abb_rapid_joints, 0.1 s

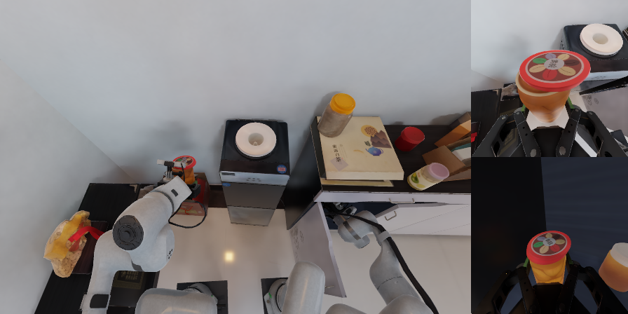R joints 65 -91 -124 -117 34 155 -144, 512 -500 116, 91 38 -14, 38 -92 -1, 70. L joints -9 -63 6 -158 3 137 6, 390 176 612, 66 -10 -75, -16 -99 0, 75. Camera 75 -20 1305, 51 1 -86, -4 -100 -4
T_ROB_R: MoveAbsJ [64.6,-91.1,-123.8,-117.2,33.7,154.6,-144.1], vmax, fine, tool0;
T_ROB_R: g_MoveTo 69.8;
T_ROB_L: MoveAbsJ [-8.8,-62.6,5.9,-157.8,2.7,137.0,5.9], vmax, fine, tool0;
T_ROB_L: g_MoveTo 75.0;

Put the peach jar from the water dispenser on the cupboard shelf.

T_ROB_R: MoveAbsJ [68.2,-92.7,-124.0,-113.2,36.2,153.9,-147.1], vmax, fine, tool0;
T_ROB_R: g_MoveTo 29.5;
T_ROB_L: g_MoveTo 34.4;
